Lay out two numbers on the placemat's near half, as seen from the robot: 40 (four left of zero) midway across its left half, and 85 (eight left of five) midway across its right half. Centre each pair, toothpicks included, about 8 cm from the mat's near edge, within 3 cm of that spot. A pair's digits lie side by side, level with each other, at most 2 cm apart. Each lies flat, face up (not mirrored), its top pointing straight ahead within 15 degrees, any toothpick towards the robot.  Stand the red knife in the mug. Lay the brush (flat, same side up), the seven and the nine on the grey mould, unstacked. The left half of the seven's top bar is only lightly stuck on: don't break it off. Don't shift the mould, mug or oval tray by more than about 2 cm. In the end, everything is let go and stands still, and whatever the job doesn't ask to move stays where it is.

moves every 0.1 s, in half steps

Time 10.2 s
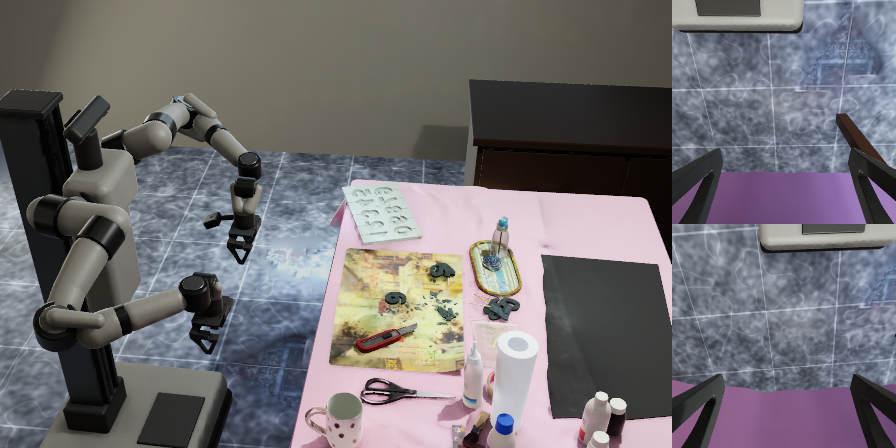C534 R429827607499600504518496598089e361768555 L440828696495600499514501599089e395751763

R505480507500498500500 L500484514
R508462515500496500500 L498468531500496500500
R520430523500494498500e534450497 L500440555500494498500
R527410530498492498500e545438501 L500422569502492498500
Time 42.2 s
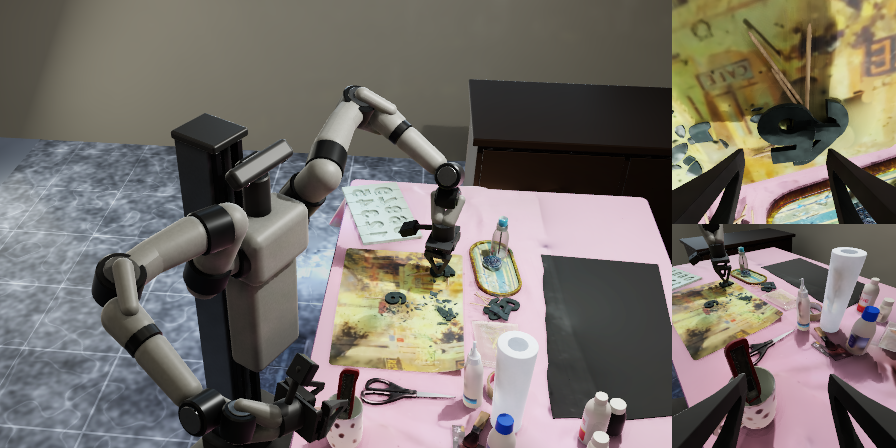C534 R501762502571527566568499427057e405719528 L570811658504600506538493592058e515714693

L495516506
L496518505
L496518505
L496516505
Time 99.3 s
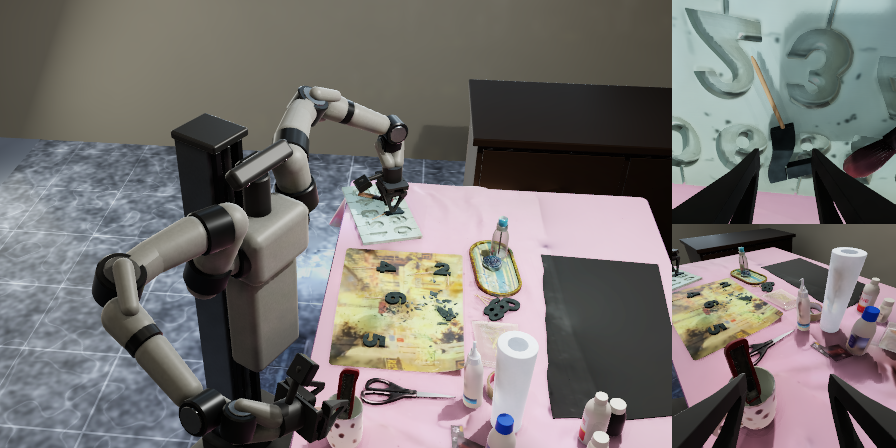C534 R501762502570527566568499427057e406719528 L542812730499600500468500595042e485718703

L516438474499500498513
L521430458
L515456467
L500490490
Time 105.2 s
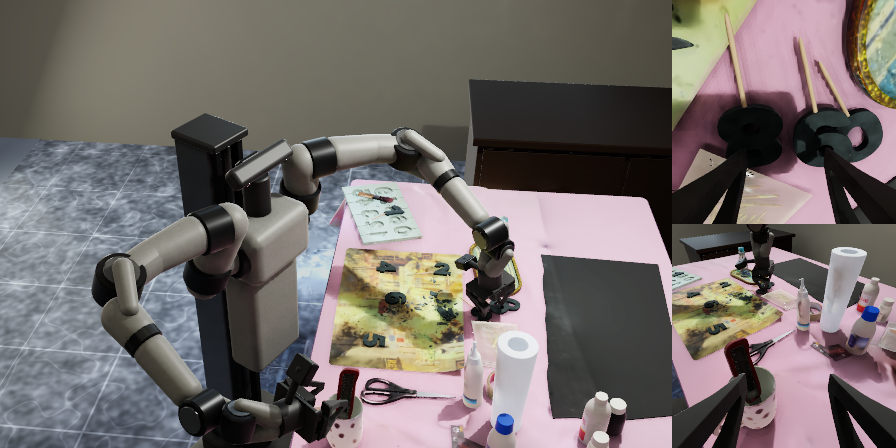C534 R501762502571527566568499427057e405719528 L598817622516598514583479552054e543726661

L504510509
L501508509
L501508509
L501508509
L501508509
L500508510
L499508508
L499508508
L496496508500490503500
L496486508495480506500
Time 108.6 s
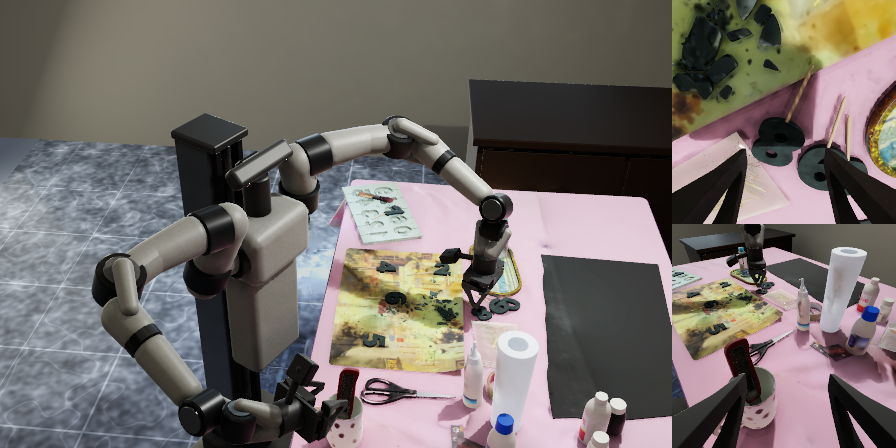C534 R501762502571527566568499427057e405719528 L590812625500600502555499584054e539722666

L494520499
L493518498
L498514497
L496514498
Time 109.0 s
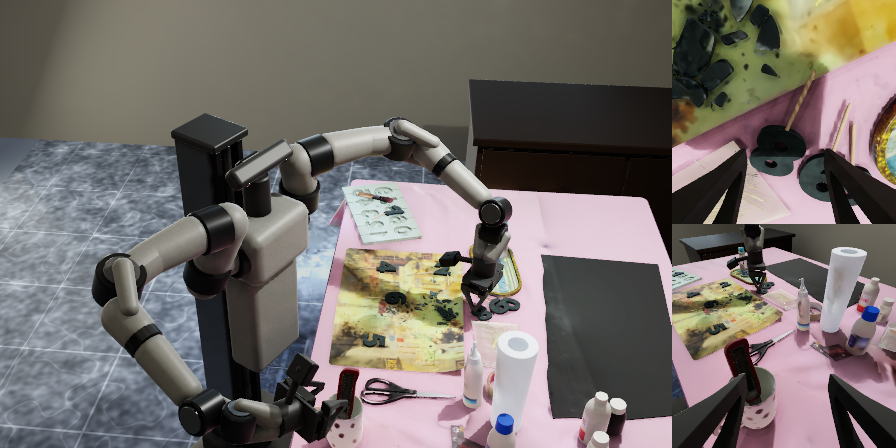C534 R501762502571527566568499427057e405719528 L590815625499600501555499583054e539723666

L496514498
L496514498
L495516496
L495516496
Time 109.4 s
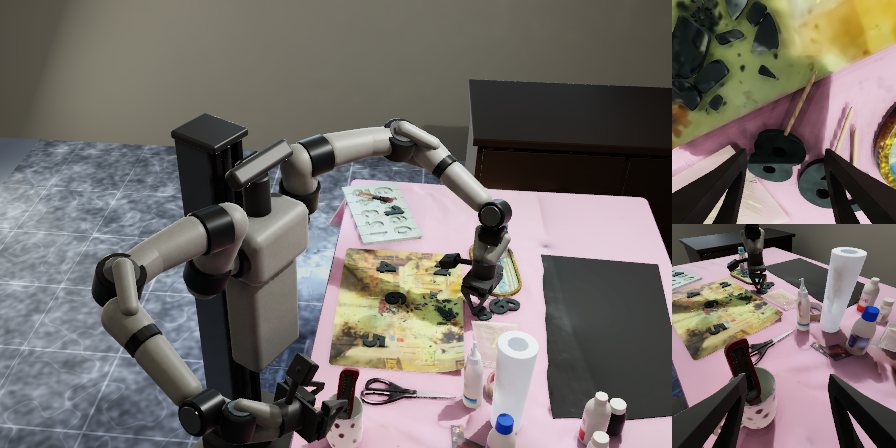C534 R501762502571527566568499427057e405719528 L590816625499600501555499584054e539723666

L495514496
L495514496
L495516496
L495516496
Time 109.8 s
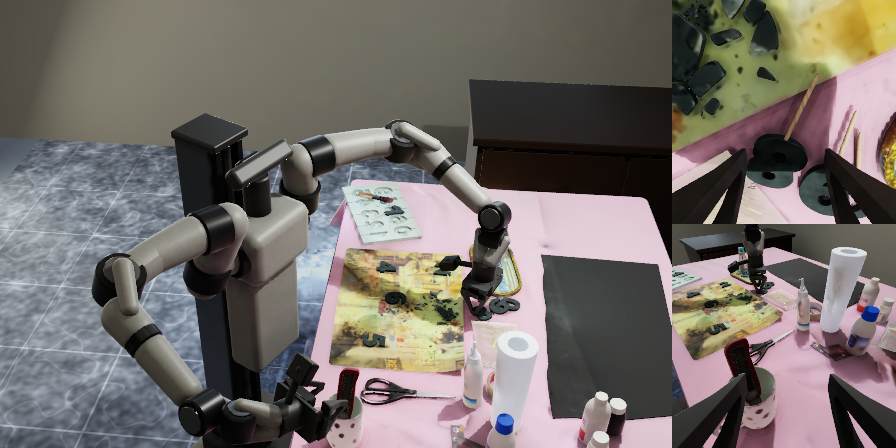C534 R501762502571527566568499427057e405719528 L590818625499600501555499584054e540724666

L495516496
L495514496
L496510498
L496506498
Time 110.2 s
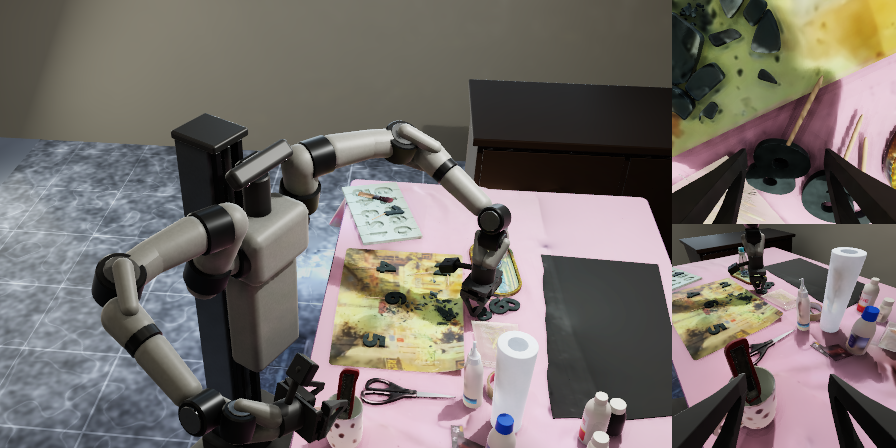C534 R501762502571527566568499427057e405719528 L590819625499600501555500583054e540725666

L496506498
L494506499
L496506498
L496504498
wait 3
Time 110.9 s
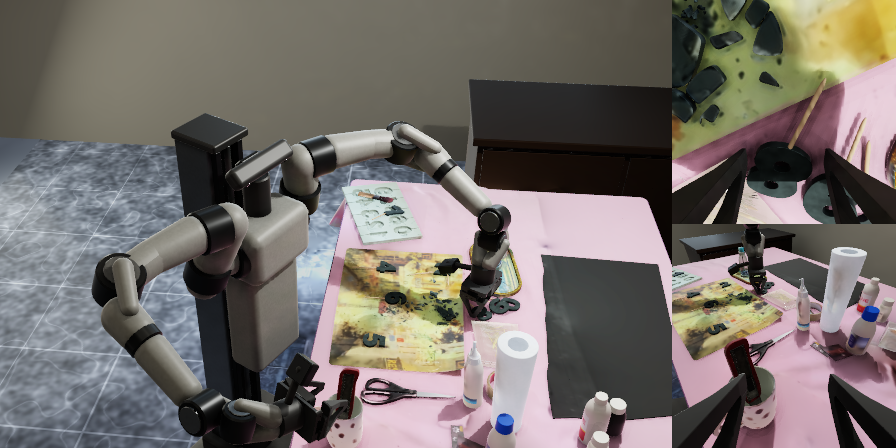C534 R501762502571527566568499427057e405719528 L589820625499600501555500583054e540725666

L499502498499502498478
L500502500499502498478
L500500503500500500488
L501500504500498500493
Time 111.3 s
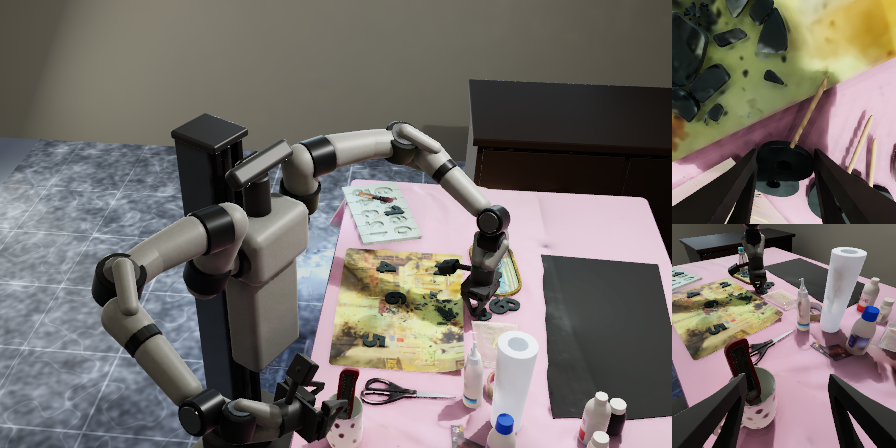C534 R501762502571527566568499427057e405719528 L589820624499600500556500583039e540725666

L501500504500500500493
L501500504500500500493
L500490500
L500480500
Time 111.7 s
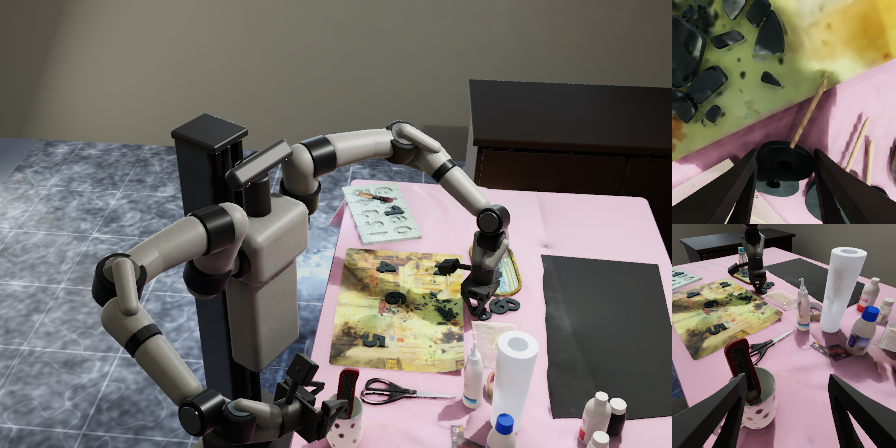C534 R501762502571527566568499427057e405719528 L589819625499600500556501583039e540724667

L496462501
L493448498
L471436491
L453434490
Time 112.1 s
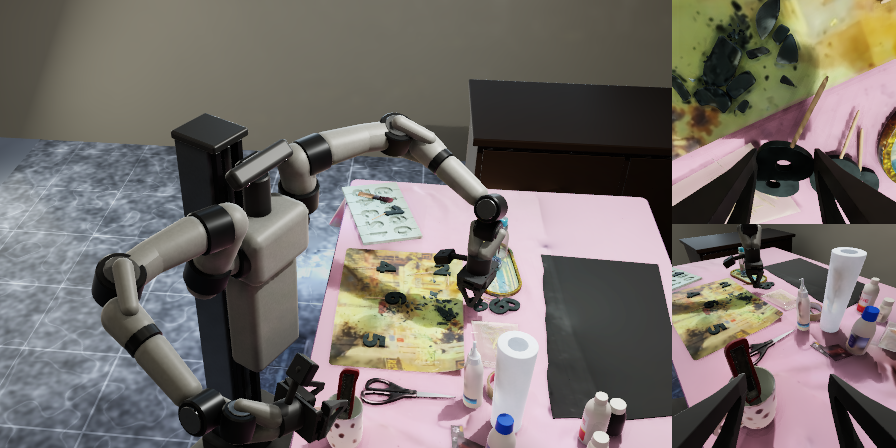C534 R501762502571527566568499427057e405719528 L584811624498600500555501583039e537720669

L470456492
L499478498
L502496503
L501498504
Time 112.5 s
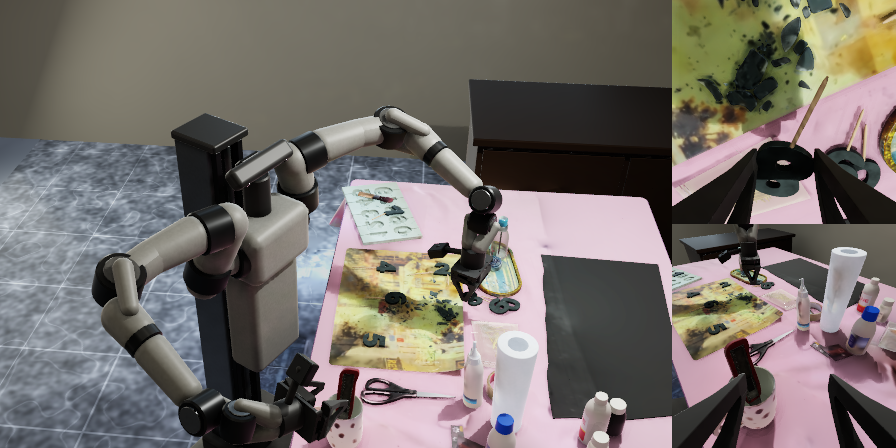C534 R501762502571527566568499427057e405719528 L582806622499600499556502583039e534717670

L501498504
hold
hold
hold
L499498496e499498498
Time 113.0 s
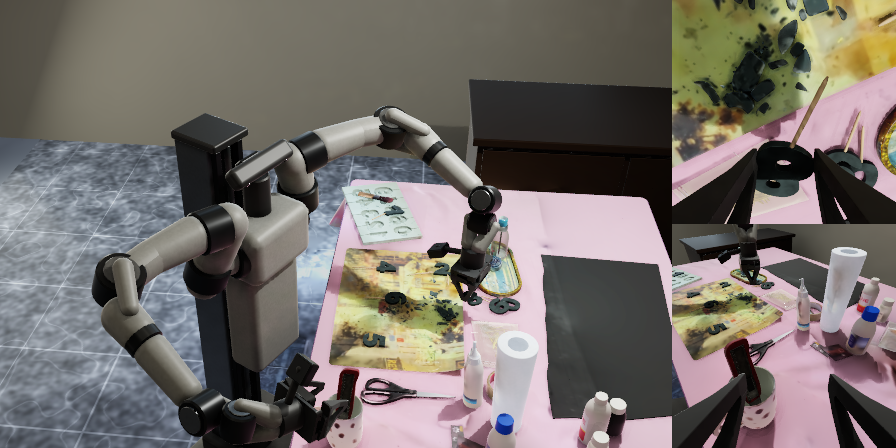C534 R501762502571527566568499427057e405719528 L582806623499600500556501583039e534717671

L495498484498498497490e497496500
L488498467491496494490e492494503
L480498448485496493490e489490505
L475494442484492492504e485488506
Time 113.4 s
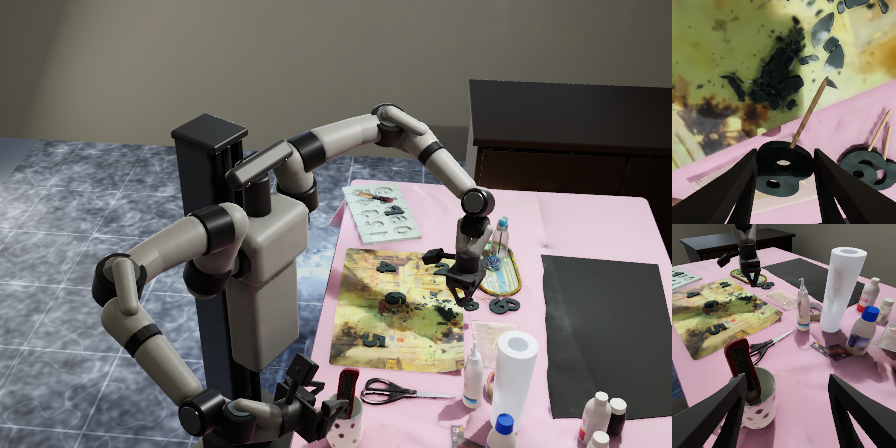C534 R501762502571527566568499427057e405719528 L579807616502600494554504584039e532715671

L467492435483488490500e481486509
L458490432481484491490e480484510
L450490435481480494490e477484512
L444492444483476497490e475484513
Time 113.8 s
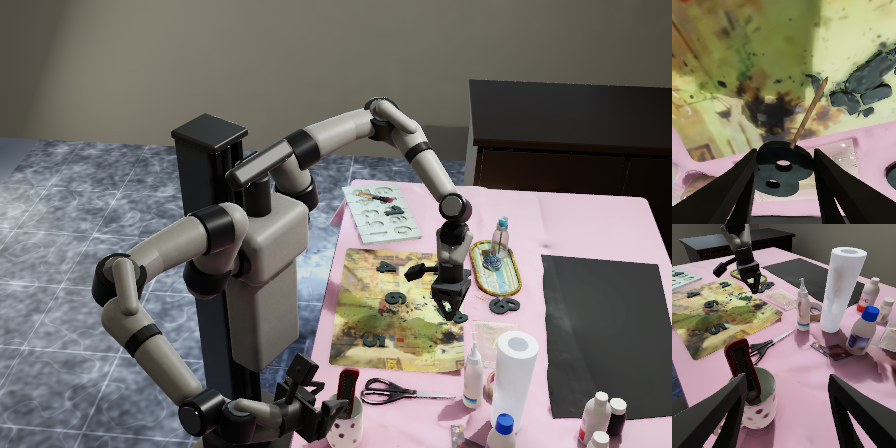C534 R501762502571527566568499427057e405719528 L569806603508598483543512589039e528712673

L438492451486470501504e473484514
L433496465490466503500e471484514
L428498479492464503490e469484515
L425502495499462506490e469486518
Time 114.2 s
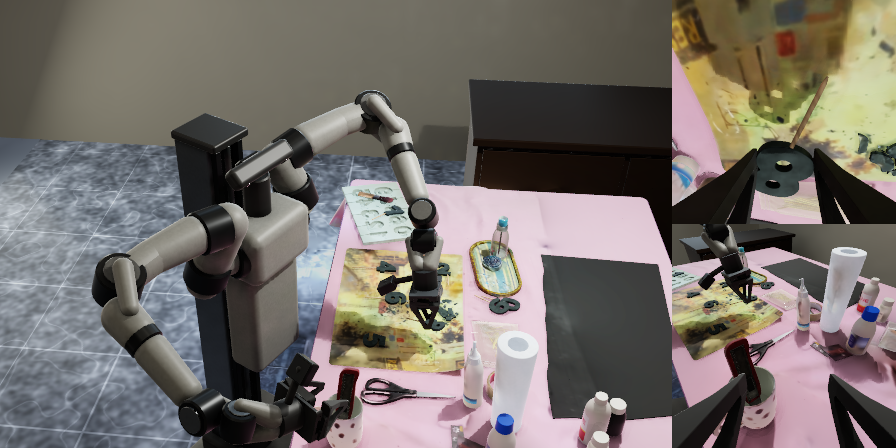C534 R501762502571527566568499427057e405719528 L554807598510597479519518596039e522709676

L423504506503460508490e469488518
L423508519505460511504e470490517
L421512530509462513500e472492516
L427510536513464511490e473494514
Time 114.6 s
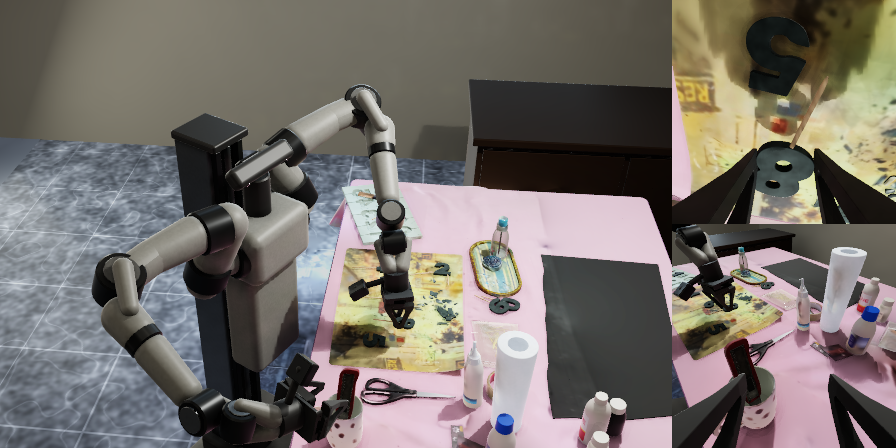C534 R501762502571527566568499427057e405719528 L537810603507599488490513599039e517708680

L428510537513468511490e477494512
L435508537513472511490e479496512
L448506533513476508504e484498509
L462504525509482506500e489498505
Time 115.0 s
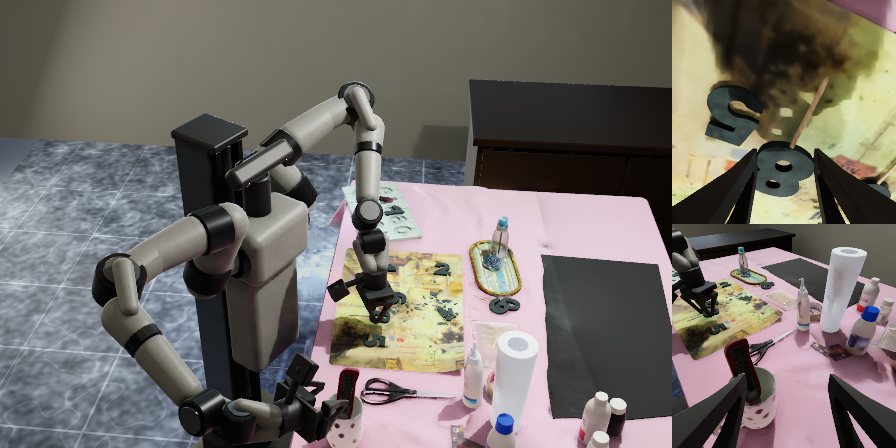C534 R501762502571527566568499427057e405719528 L524812610501600498472502596039e513707682

L477502516505490504490e492500503
L495500506e497500502
hold
L500500500500498500504
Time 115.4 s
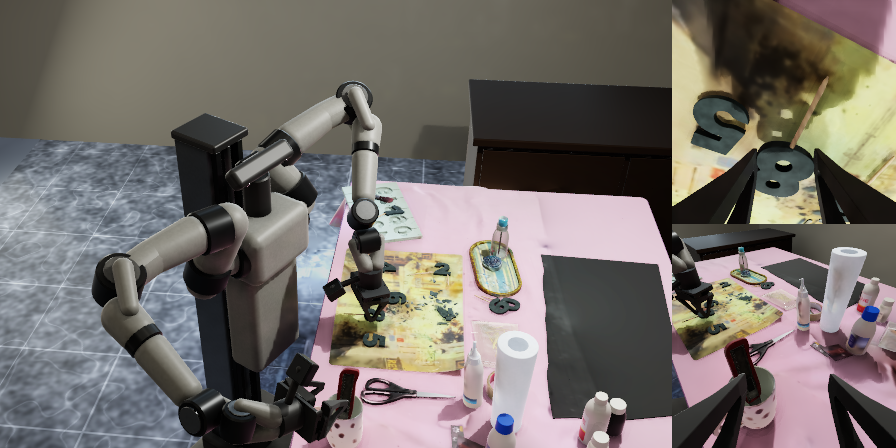C534 R501762502571527566568499427057e405719528 L522812611500600499469501595039e512707682

hold
L500500500500500500490
L502506499
L502510499
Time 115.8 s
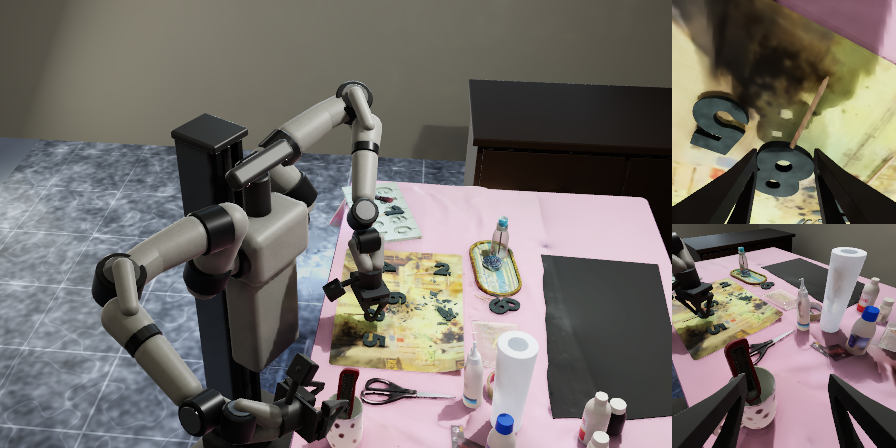C534 R501762502571527566568499427057e405719528 L522812611500600499469500595039e513707682

L504514499502500499504
L503514500
L503512500500498500490
L507510500e514512502
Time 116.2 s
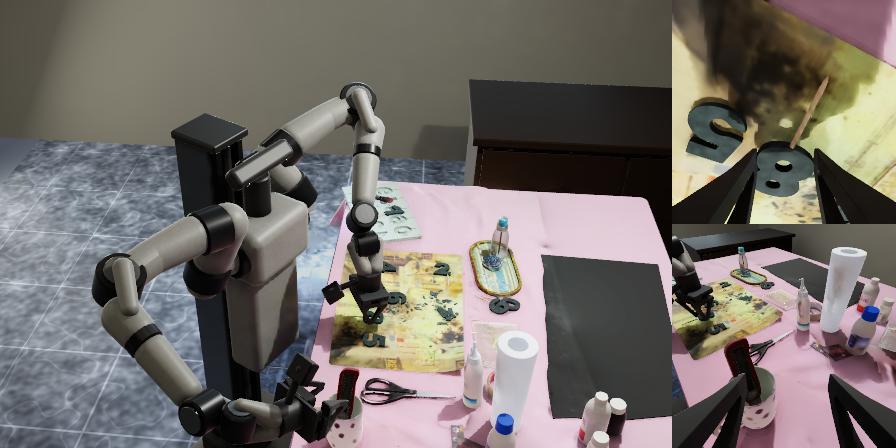C534 R501762502571527566568499427057e405719528 L521814611500600500469500595039e515707680

L506512501e516514501
L503512500501500502504
L500512500
L505510496500500500490
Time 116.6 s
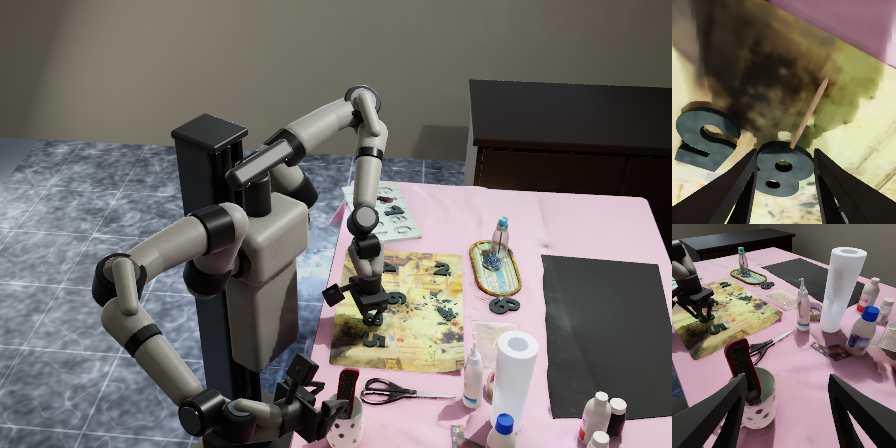C534 R501762502571527566568499427057e405719528 L521816612498600501469498595039e517708680

L508510497
L509510496
L508512497499500498504
L508512497e516514498
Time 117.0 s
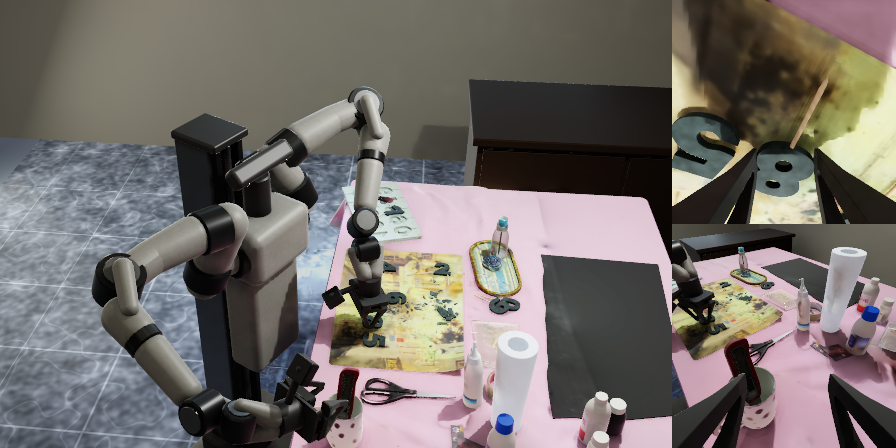C534 R501762502571527566568499427057e405719528 L521818612499600501469499595039e519709679

L509508499500500497490e512514503
L503504500
hold
L500500497500500500504
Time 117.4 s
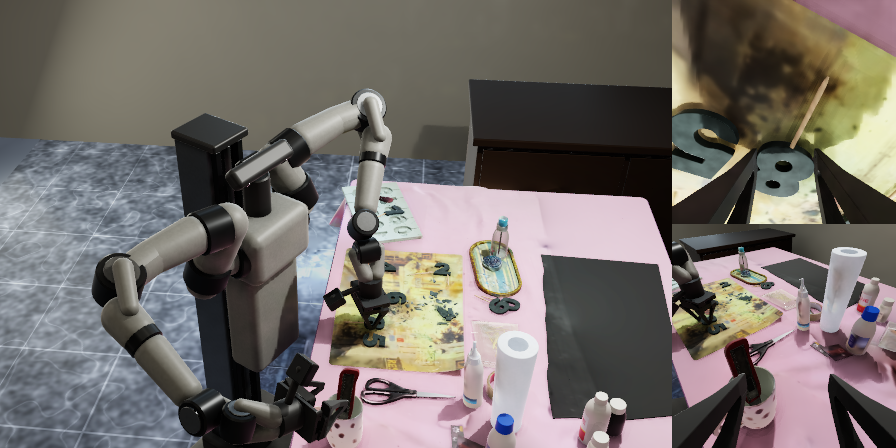C534 R501762502571527566568499427057e405719528 L522818612500600501468499595039e520710679

hold
L502502499500500500490
hold
hold
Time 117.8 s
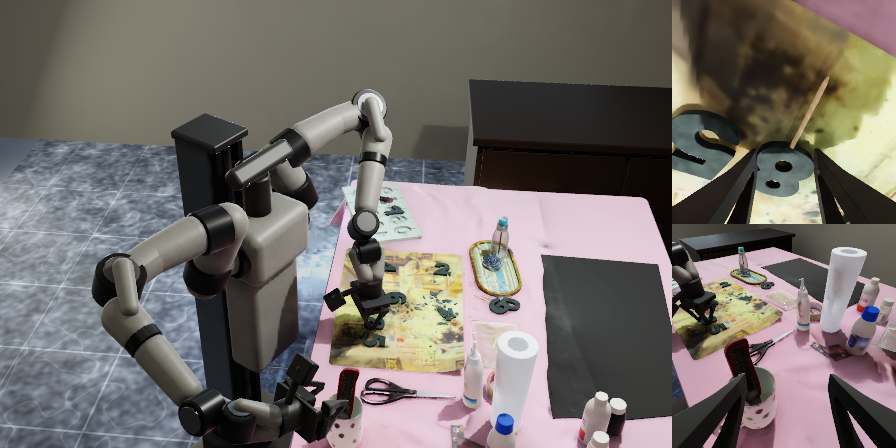C534 R501762502571527566568499427057e405719528 L522819612499600501468499595039e520710679

L502500499499500498504
hold
L500500500500500500490
hold
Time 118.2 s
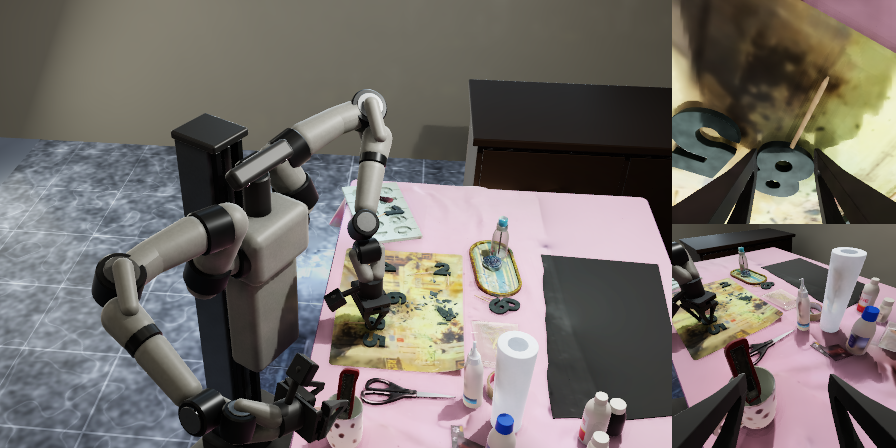C534 R501762502571527566568499427057e405719528 L522818612500600501468499595039e520710679

hold
L500500500498500501514
L500500500500500500510
L500500500500500500506
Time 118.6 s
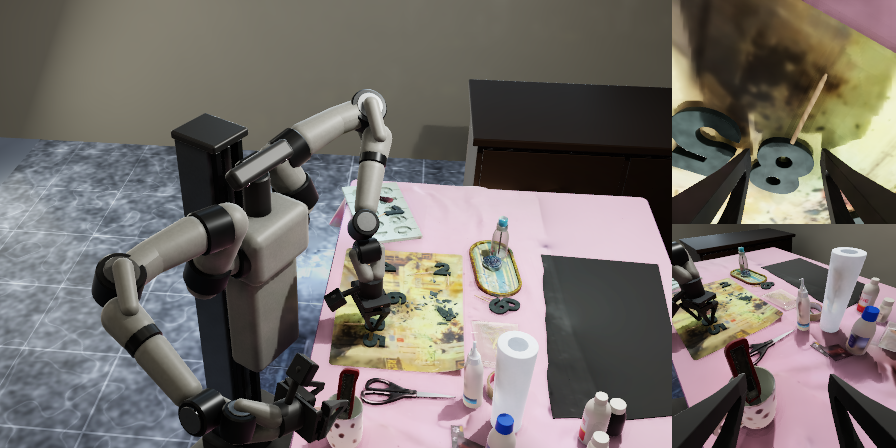C534 R501762502571527566568499427057e405719528 L522818612500600501468499595049e520710679

hold
hold
hold
L500490500
L500478500
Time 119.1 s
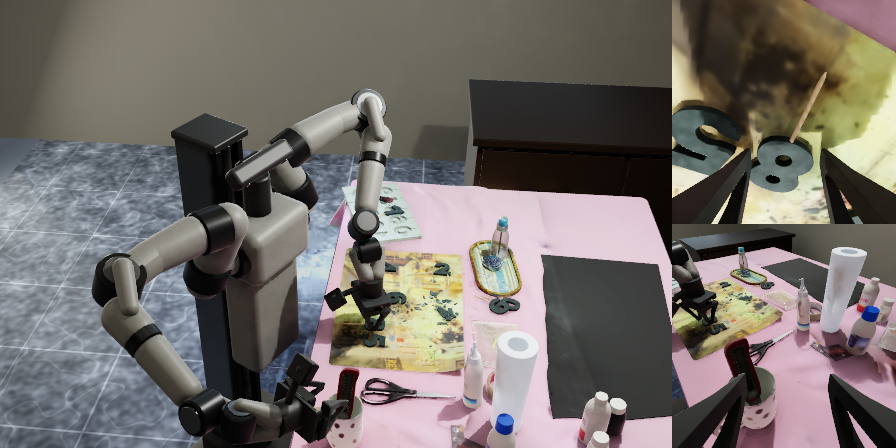C534 R501762502571527566568499427057e405719528 L523818612500600501468499595048e519710680

L503462500500500500507
L504450499500500500507
L528436502
L544426505
